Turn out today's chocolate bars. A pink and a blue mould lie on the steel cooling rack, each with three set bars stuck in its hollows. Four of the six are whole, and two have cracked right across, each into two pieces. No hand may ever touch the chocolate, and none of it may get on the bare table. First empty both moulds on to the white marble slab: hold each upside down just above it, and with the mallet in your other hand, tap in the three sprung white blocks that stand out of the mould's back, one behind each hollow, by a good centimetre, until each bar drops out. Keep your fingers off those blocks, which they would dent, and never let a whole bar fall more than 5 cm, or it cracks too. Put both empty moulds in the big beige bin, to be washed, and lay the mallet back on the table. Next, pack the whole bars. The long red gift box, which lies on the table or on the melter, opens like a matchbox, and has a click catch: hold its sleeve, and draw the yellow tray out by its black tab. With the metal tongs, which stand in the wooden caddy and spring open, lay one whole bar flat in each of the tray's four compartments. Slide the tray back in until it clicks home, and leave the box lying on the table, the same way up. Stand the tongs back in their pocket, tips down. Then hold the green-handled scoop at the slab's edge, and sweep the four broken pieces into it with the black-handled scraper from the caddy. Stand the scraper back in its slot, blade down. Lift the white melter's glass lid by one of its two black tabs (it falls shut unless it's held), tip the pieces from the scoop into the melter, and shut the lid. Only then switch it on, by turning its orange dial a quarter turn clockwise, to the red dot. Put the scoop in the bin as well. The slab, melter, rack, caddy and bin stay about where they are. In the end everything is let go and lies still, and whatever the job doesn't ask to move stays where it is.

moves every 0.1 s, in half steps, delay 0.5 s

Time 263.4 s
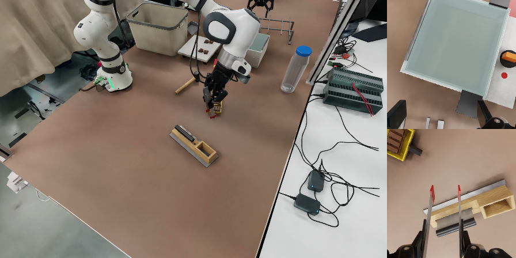C554 R511665401462590479539496408050e436563467 L597668581496595470401501514089e537553685

R502520409499476508500
R504524420499476506500
R509528433501478504500
R513524454502484500500
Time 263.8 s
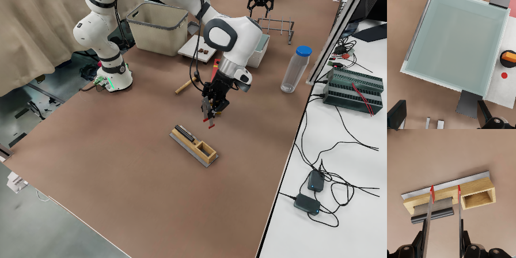C554 R509665386459587473551497414050e439566463 L597668581496595470401501514089e537553685

R516528464500486500500
R517530468500486498500
R517532470500486498500
R515532472500488498500
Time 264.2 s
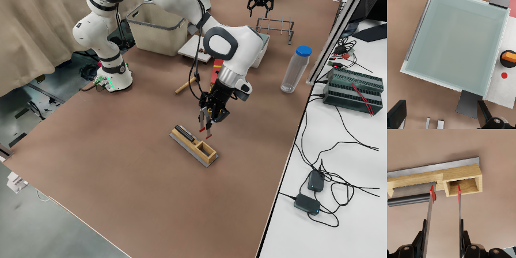C554 R506665375457584468559500419050e441570459 L597668581496595470401501514089e537553685

R512530474500488498500
R512530476501490496500
R512528476501490496500
R512528476503490496500
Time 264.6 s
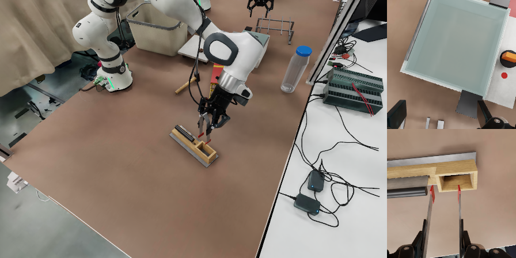C554 R506667369456583465564502423050e442572458 L597668581496595470401501514089e537553685

R513524482503492496500
R512522486503494494500
R514518488501494494500
R514516490501496494500
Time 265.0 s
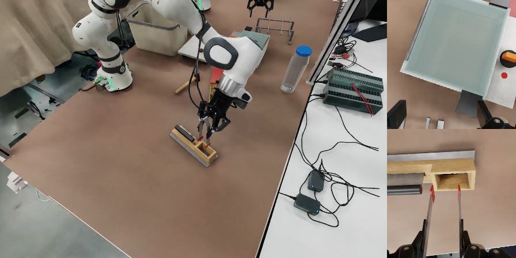C554 R506670366456581463567503426050e443574457 L597668581496595470401501514089e537553685

R513516492501496494500
R513516492501496494500
R511516494503496494500
R507512497
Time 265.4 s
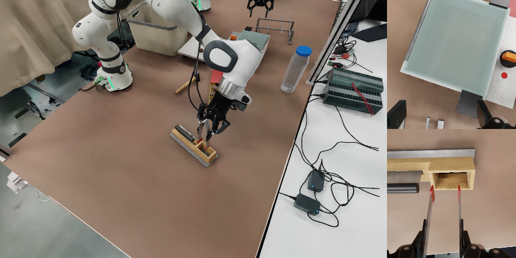C554 R506671365456581462569504427050e443575456 L597668581496595470401501514089e537553685

R504508501
R503504505
R503500507
R501498506
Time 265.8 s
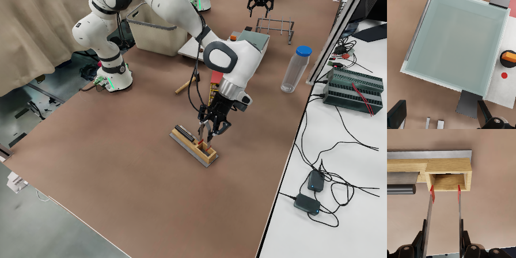C554 R507672364457581461570502428050e443575456 L597668581496595470401501514089e537553685

R501498504
R499498504
R498498502
R498498502
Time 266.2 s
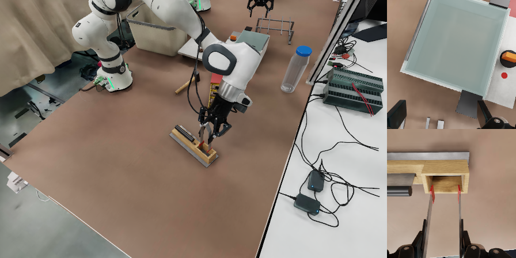C554 R507673363459582461571502429050e443575455 L597668581496595470401501514089e537553685

R498498502
R497498504
R499498504
R499498504
R499512504
R497526504498502500500
R497550504
R498574502
R498586502
R498588500
R498574498
R499558496
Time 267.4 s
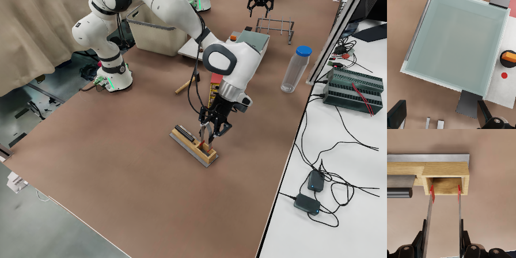C554 R508674364459583461571502429050e444576455 L597668581496595470401501514089e537553685

R499542496
R499530496
R499520496
R499516496
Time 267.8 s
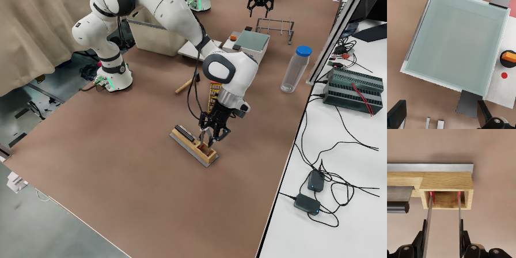C554 R507684364459583462571503430050e445579454 L597668581496595470401501514089e537553685

R499514494494502499522
R499512494494502499522
R499512496496500499519
R497508495496500501510
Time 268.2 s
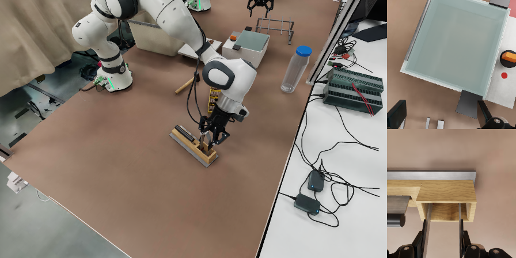C554 R507689364459583462571504430050e447581453 L597668581496595470401501514089e537553685

R495502495
R496500497
hold
hold
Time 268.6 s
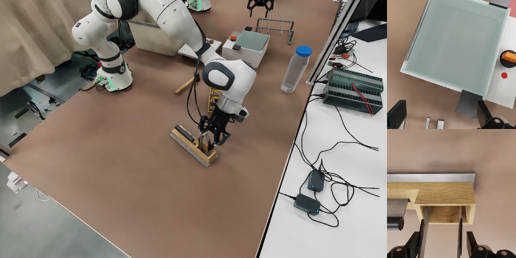C554 R508691364459583462570502429066e447582453 L597668581496595470401501514089e537553685

hold
hold
hold
R507482507 L484504475
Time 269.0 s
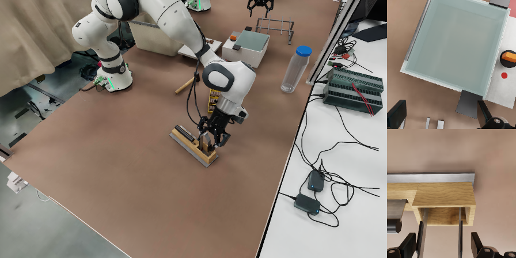C554 R507692364459582461570502429071e447582453 L597668581496595470401501514089e537553685

R514468516 L465508452499500504500
R521454521500498498500 L452510430
R525444532505498497500 L449514413497500504500
R524438540510496498500 L452516405
R519440546514496498500 L458518404497500504500
R513456561525490496500 L463518401
R509472570532486491500 L465516397498498502500
R504484578538484490500 L467516398498498502500
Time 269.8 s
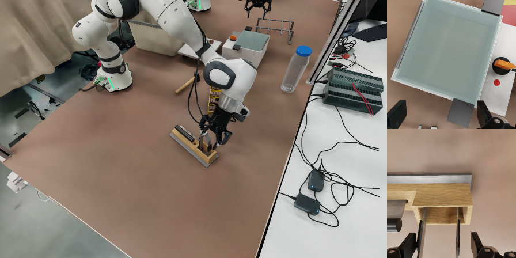C554 R510689365460582460571500430071e447581453 L591669576495595469401499514089e536554684

R499496581541482486500 L466516395
R499502581541480484500 L466518395498500502500
R499508581539478484500 L467518398
R499510583539478482500 L465520397499500504500
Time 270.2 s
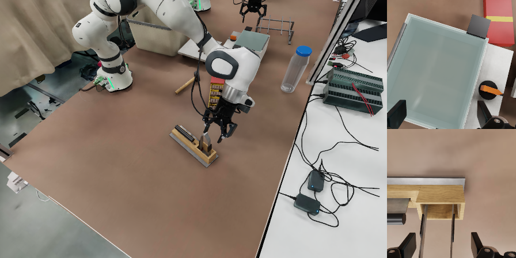C554 R514682369464585461574500432071e445578455 L582670565492595468401497515089e536557678

R501512585539478482500 L463522399
R501512583539478482500 L461524403499500504500
R501510581539478482464 L456528404
R504510580539478482464 L452530405499500504500
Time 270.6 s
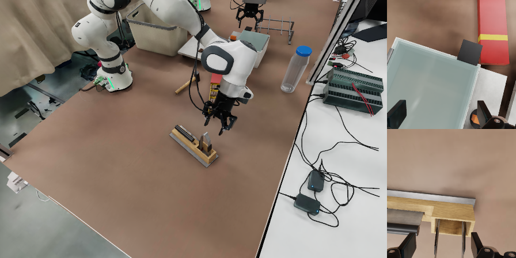C554 R516682378471592472579506439071e441573455 L575671552491594467401496514089e537562671

R504508578537478482467 L451532409501502504500
R506508578538478480477 L449536413501502506500
R508508578538476480487 L446540417
R508506578536476479500 L446544419499500506500
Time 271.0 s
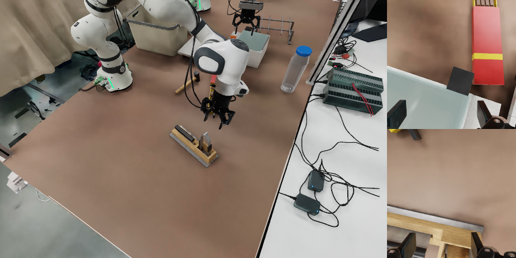C554 R516685388480597485585509447070e437569455 L569674539490593466401495514089e537568664

R510508577536478479500 L443550424
R512508577536478479500 L440554428499500506500
R515508575536478479500 L442554432497500506500
R515510571536478479500 L441560436497500508500
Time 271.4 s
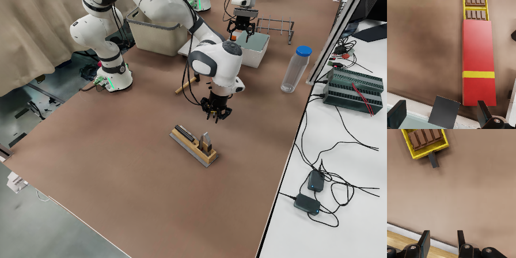C554 R517689398488599500590511457037e433567453 L560677528487593465401492515089e536576657

R518514568536478477500 L445564441495500507500
R517510547527484482500 L463548454495500503500
R518516539525486484500 L470550457495500503500
R519520533523486483500 L476548462493498503500
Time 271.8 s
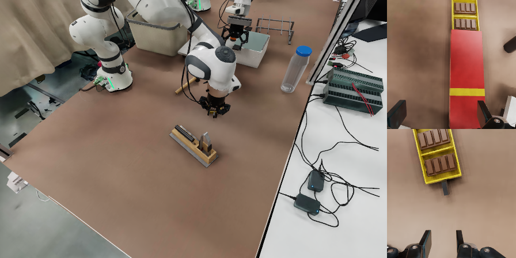C554 R518692407494599513594510466035e431566451 L552683520485592465402490515089e534583652

R521520534525486484500 L478548462493498503500
R520514525519490485500 L485536469493498503500
R522512518516492486500 L490534472495498503500
R522510514514494486500 L494532475
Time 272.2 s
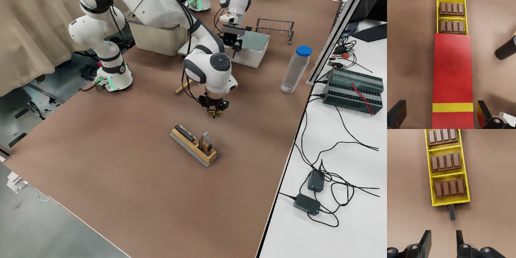C554 R518695417499596527597507477035e430567449 L542691514481592465402486516089e533592647

R522510512514494488500 L496530477
R523508510514494488500 L495530479
R523508510514494488500 L495528479494498501500
R525506508514496488500 L495526479494498501500
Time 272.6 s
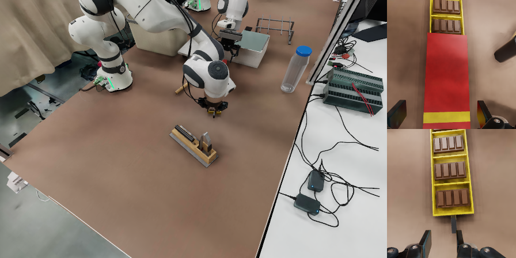C554 R518699420501594534598506482035e430569446 L538697512479591464403484517089e533597645

R527504506512496488500 L495526479494500501500
R528504504512496488500 L495526481
R528498504512496488500 L497520481
R528494502510498489500 L499514482
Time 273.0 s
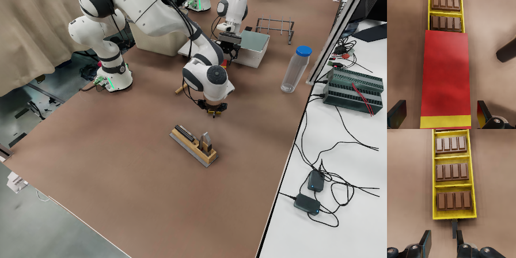C554 R518702422501593537599505484035e430571444 L538701512479591464403483516089e533600644

R528490500510498489500 L501508482
R528488500508498489500 L501506482
R528488502508498489500 L501504484
R528488502510498489500 L501506484
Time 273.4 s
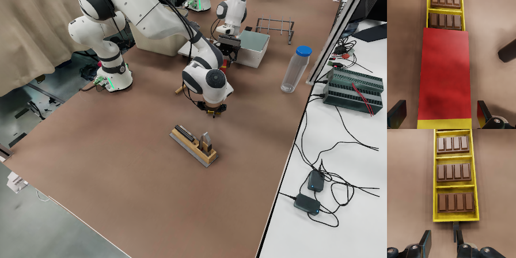C554 R518704422502592539599504486035e430572443 L537704511478591464403483516089e533602643

R522492499507498493500 L500506486
R514496498505498495500 L500506490
R506498501 L499504494
R499498504
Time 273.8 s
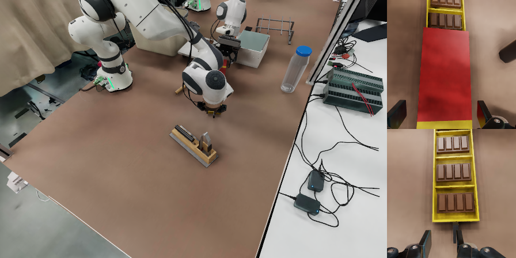C554 R518705423502592539599504486035e431573442 L537705511478590463403483516089e533603643

R497498506
R495496505
R495496503
R496496501
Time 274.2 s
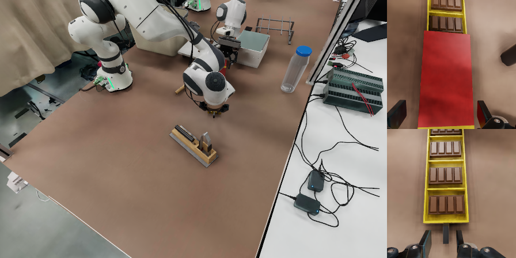C554 R521704422506591542599499487035e430573441 L537705509478590462403483516089e533604642

R496498499
R496498499
R496498499
hold
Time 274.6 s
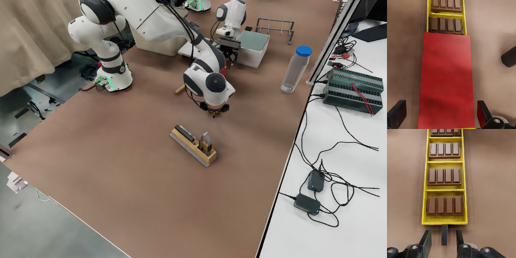C554 R522704422506590543599499487035e431574441 L537706508478590461403484517089e533605642

hold
R498512498 L498508502500498500500
R501526494 L496516499
R503534494 L494522501
R503542492 L492526501
R505544491 L490528500
R508542489 L488528502
R510536487 L488528502
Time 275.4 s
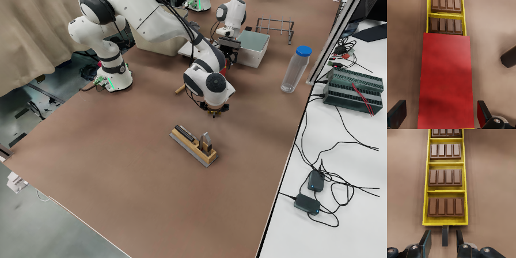C554 R522704423506590543599500487035e431574441 L536706508478590461403483517089e533605642

R510530487 L488528502
R510526485494498499500 L492526501499496492500
R510522485494498499500 L496524501498496486500
R510520485494498499500 L502522502497496477500
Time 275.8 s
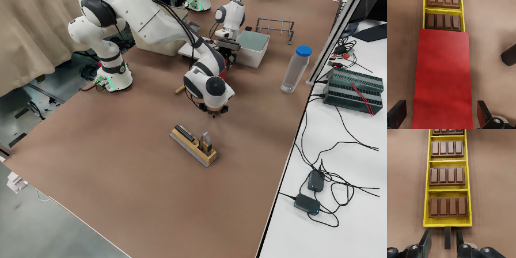C554 R521707423505589545599501487035e431576440 L535709509478590461403483517089e532607642

R508520487494498499500 L508522503498496473500
R506518489494498499500 L513516506498496473500
R506518489494498499500 L517512507499496478500
R506516489494498499500 L517506509501496484500
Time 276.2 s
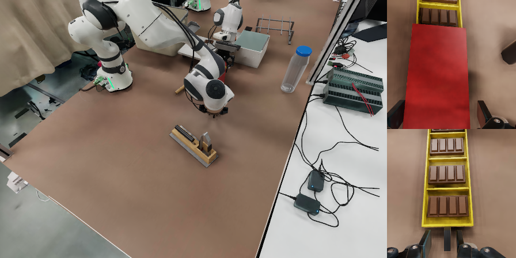C554 R521709424505589545599501487035e432577439 L533712509479589461403485517089e531608641

R505512493494498499500 L517502509502496488500
R505508495496498499464 L515500510503496492460
R502502498498500500464 L513500510503496494460
R500500498498500500467 L511500510503498494460
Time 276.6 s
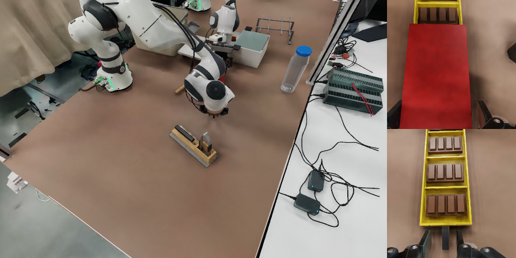C554 R521710423505589545599501487035e432578438 L533715508488590458402495517089e526609640

R498498498500500500477 L507500509503498496460
R498498500500500500487 L507500509503498496460
R498498500500500500491 L507500509502498498460
R498498500500500500491 L505502507
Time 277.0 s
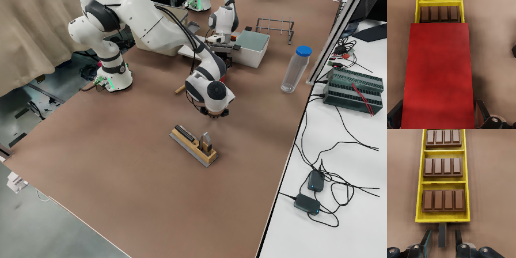C554 R522712422505590543599500488027e433579438 L533715508492590458401499517083e525609640

R498498500500500500491 L503502505
L502500502
hold
hold
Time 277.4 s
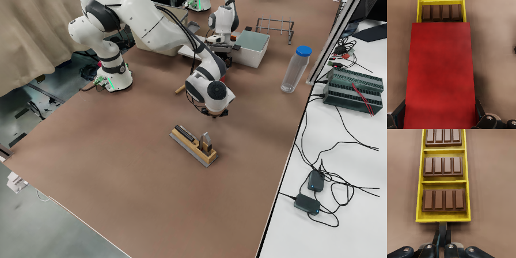C554 R522712422505590543599500488009e434579438 L534715508494590458401500516079e525608640

hold
R495492509500502500491 L500494500
R491486517500504500491 L500488500
R489482533500506500491 L500486500
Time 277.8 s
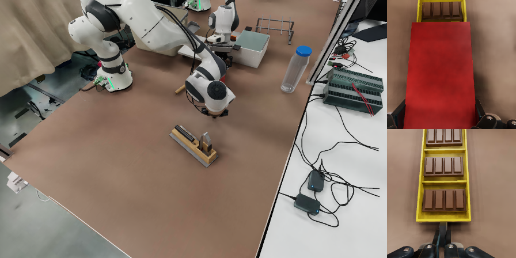C554 R522712422505590543599500488009e433579439 L534715509494591458401501515079e525607640

R488478551500508500491 L498482498
R492478578502508500491 L498482498
R496480601502508502491 L497482495
R502482614502508502491 L495484493
R506484616502508502491 L495486493
R506484616502508500491 L493486493
R505484612502508500491 L493488493
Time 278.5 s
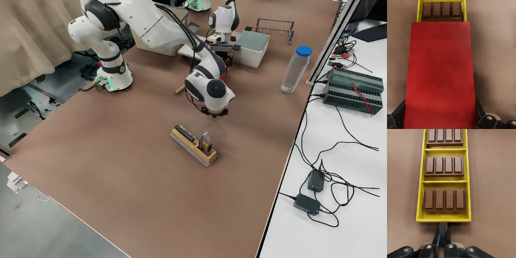C554 R522711424506591542599499487009e433578440 L535715509495591459401501515079e525606640

R503486608502508500491 L493490495
R503486608502508500491 L493494495
R505486612504508503491 L494496497
R504486614504508503491 L494498497
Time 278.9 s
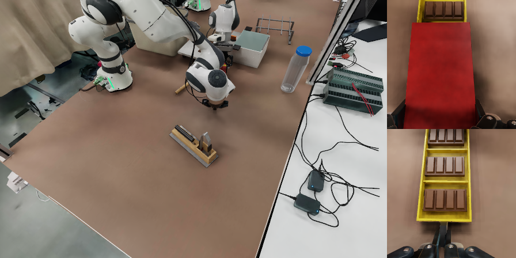C554 R524711437505591542599500487009e434575443 L535714510495591459401501515079e525606641

R505486612502508502491 L496500497
R504486602502510500491
R502486577502510500491
R498486562502510500491
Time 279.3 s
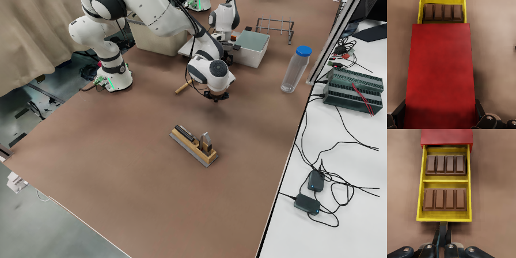C554 R526711451506591542599499488009e435572448 L535713509495591459401501515079e525605641

R498486554502510502491
R497486542502510502491
R497484542502508500491
R499484542502508500491
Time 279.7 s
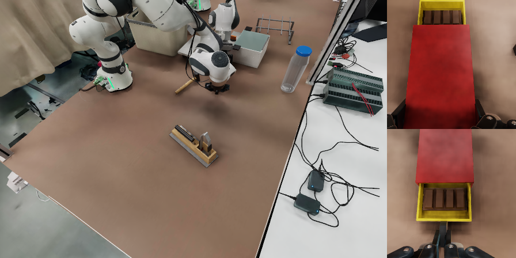C554 R528711465505591542599500488009e437571452 L535713509494591459401501515079e525605641

R496486536502508500491
R497486534502508502491
R497488534502508502491 L500504498
R496488528502508500491 L500504498
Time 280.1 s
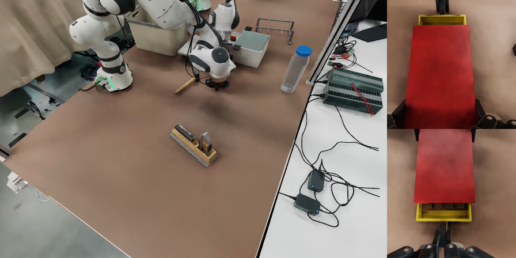C554 R529711471505591542599500488009e438571454 L535713509494591459401501515079e525605641

R496490528502508500491 L500506498
R495494530502508500491 L499510496
R497496532502508500491 L499512496
R497496534502508502491 L501512496
